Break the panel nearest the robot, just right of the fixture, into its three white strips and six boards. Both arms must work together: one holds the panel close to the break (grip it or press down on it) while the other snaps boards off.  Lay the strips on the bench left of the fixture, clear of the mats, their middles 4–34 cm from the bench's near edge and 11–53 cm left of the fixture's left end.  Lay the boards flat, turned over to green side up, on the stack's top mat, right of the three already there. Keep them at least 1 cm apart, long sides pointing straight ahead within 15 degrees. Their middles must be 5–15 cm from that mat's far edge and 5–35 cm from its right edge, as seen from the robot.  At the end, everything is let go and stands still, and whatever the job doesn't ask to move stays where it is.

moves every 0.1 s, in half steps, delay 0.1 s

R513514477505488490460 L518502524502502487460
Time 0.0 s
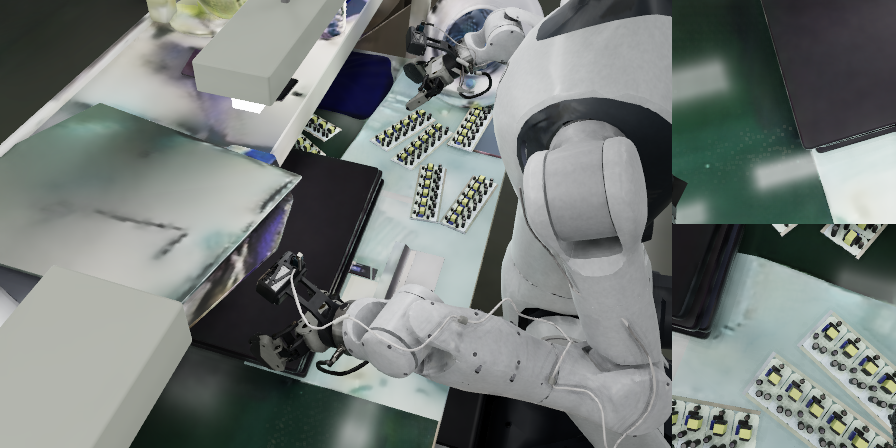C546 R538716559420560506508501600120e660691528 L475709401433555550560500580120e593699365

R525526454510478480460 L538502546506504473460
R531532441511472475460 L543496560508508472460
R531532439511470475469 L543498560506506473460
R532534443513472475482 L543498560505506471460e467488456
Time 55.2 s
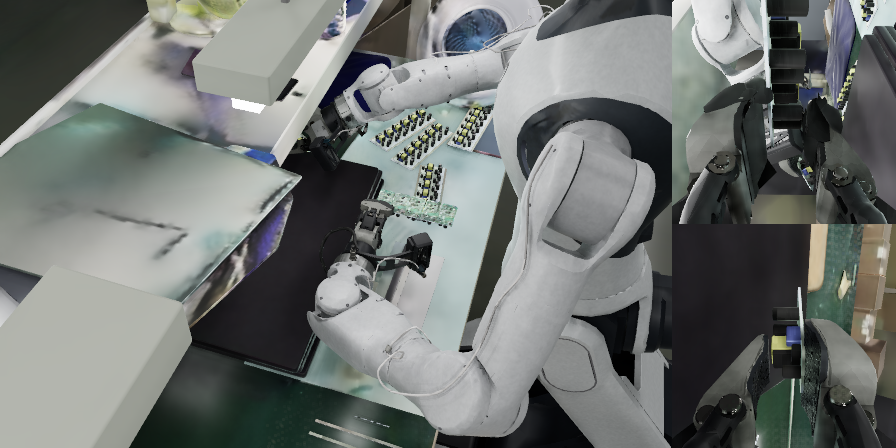C546 R471733530413547487451414515016e601694553 L523723477535502594498600499016e542691357

R480500504508516498490
R486504502507514496490
R485508511511522494490
R483506499507520496490
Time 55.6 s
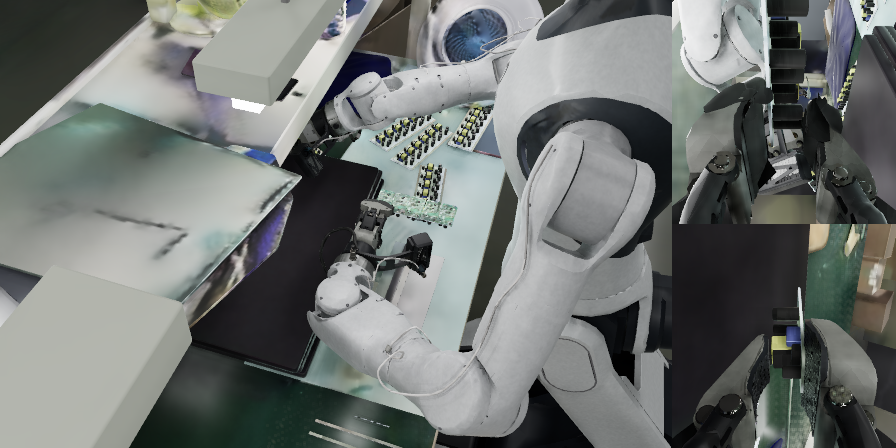C546 R466734532414551505451414516016e596697547 L522723477535502594498600499016e542691357

R489504497503510497490
R492502501503508497490
R492504507505510496490
R490504501506512498490
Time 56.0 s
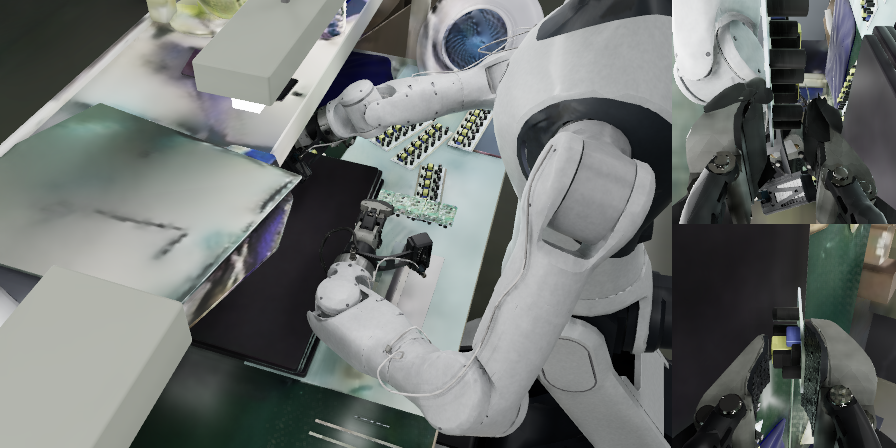C546 R464735532416552516450415517016e591699542 L522723477535502594498600499016e542691357

R489506504508512498490
R489506499505512496490
R492502502503508497490
R496500499
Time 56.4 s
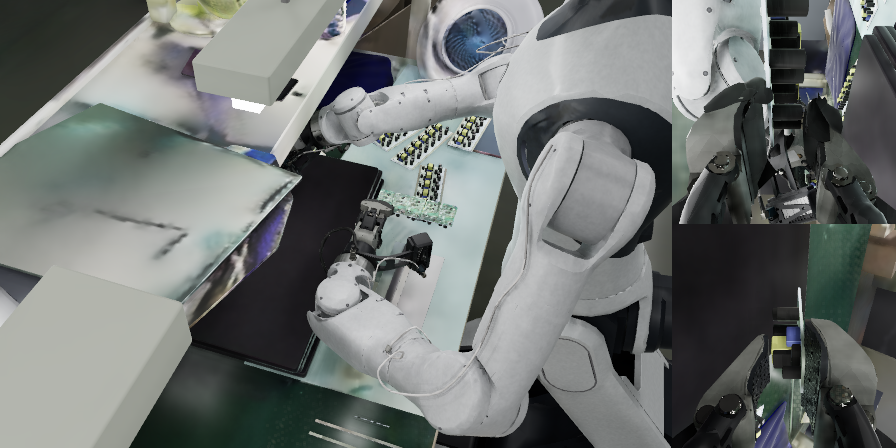C546 R462736532419553525450415518016e588699538 L522723477535502594498600499016e542691357

hold
hold
hold
R492514502
R487522504
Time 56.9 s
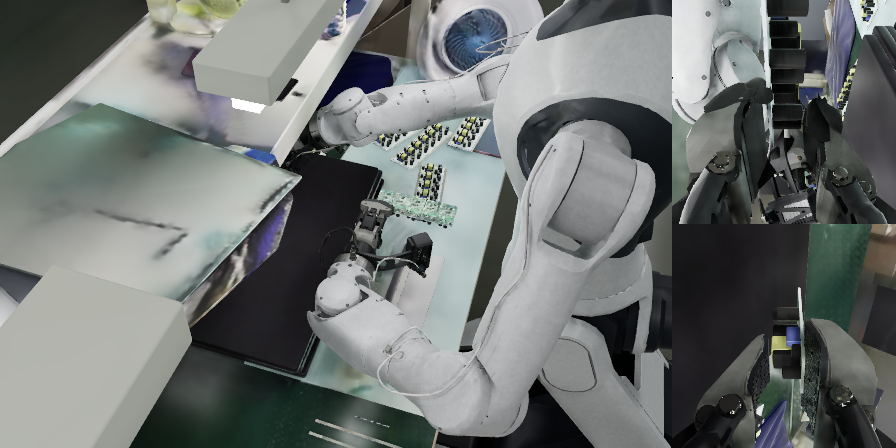C546 R461736533419553525450415518016e587699537 L522723477535502594498600499016e542691357

R489524504
R490518503
R492514502
R492510501
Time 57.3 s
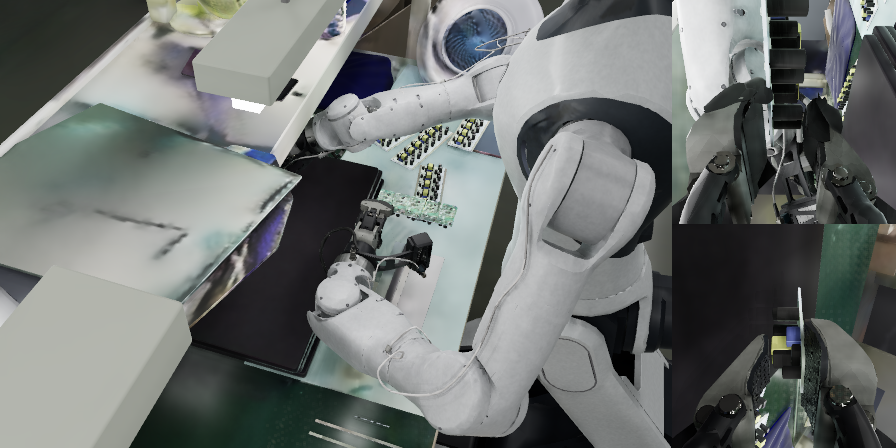C546 R459740534419553526449416518016e585699536 L522723477535502594498600499016e542691357

R494510500
R494510500
R494510502
R494508502
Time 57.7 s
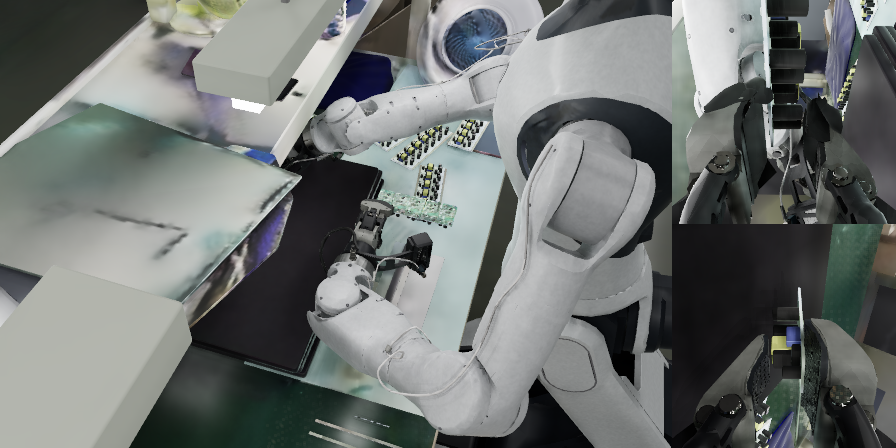C546 R458743534419553525449416518016e583699535 L522723477535502594498600499016e542691357

R496506501
hold
hold
hold
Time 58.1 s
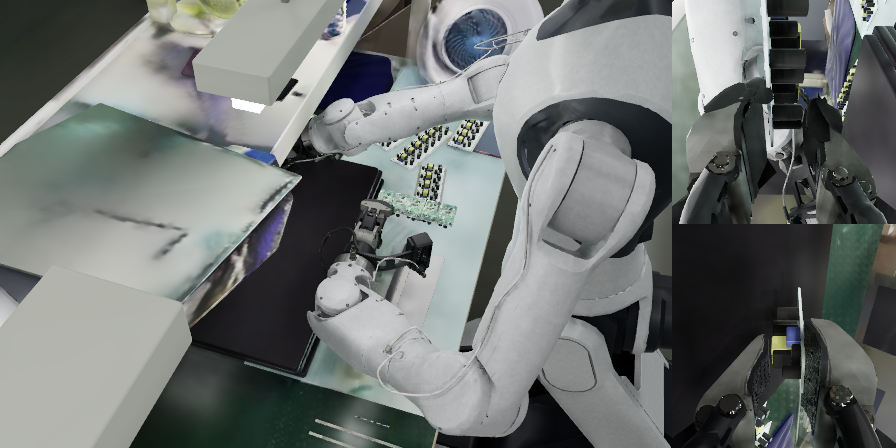C546 R457743535419553526450415518016e583699535 L522723477535502594498600499016e542691357

R501502497500500500514
R501500497500500500514
R526486489500500500512
R551470483
R554470485
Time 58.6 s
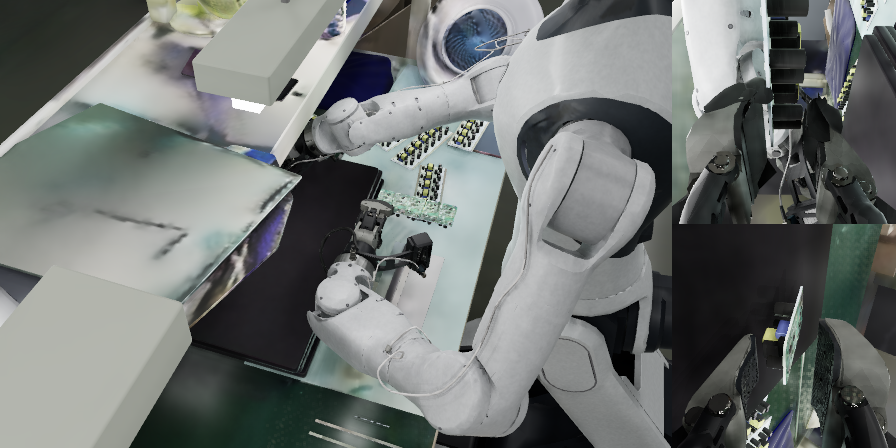C546 R461741533419553526449415517029e586699537 L522723477535502594498600499016e542691357

R541468489496484508500
R534464489494470513500
R534470500496468512500
R528480495494468513500
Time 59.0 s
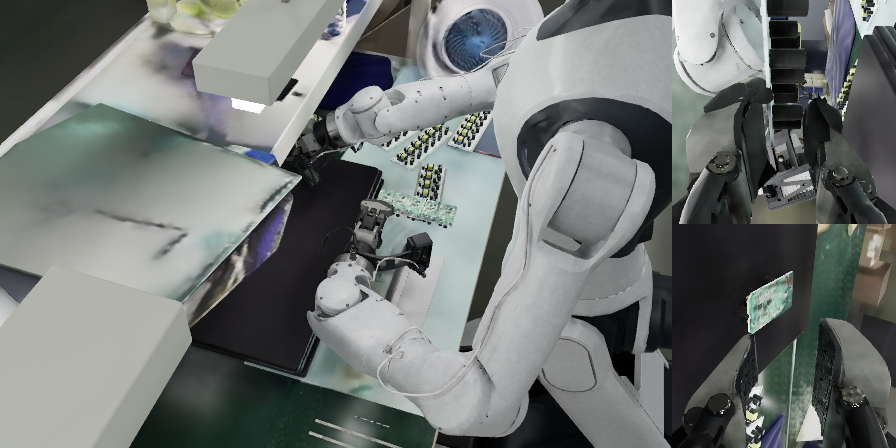C546 R469735529414549511452413513030e597699544 L522723477535502594498600499016e542691357

R528486495494468513500
R530488494496466512500
R532488489496466512500
R535488484496468512500
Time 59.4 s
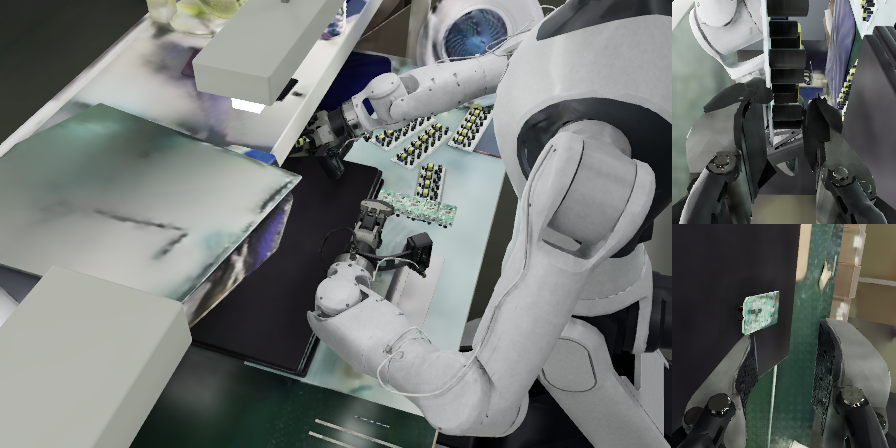C546 R475730527409539483460409506030e606693555 L522723477535502594498600499016e542691357

R542490474496466512500
R546490468496466512500
R551490464496466512500
R553490457496466512500
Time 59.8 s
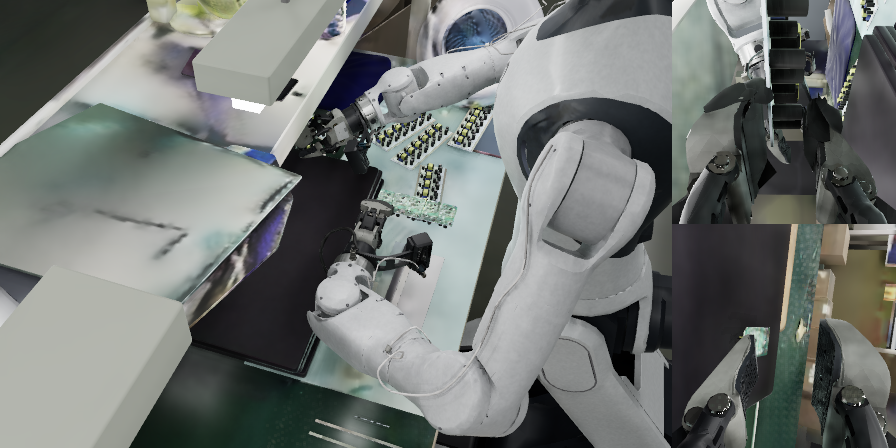C546 R483728522412530462467405501030e611689559 L522723477535502594498600499016e542691357

R555492455495470510500
R554492453495472510500
R543494463496478508500
R543494463496478508500 L493500504
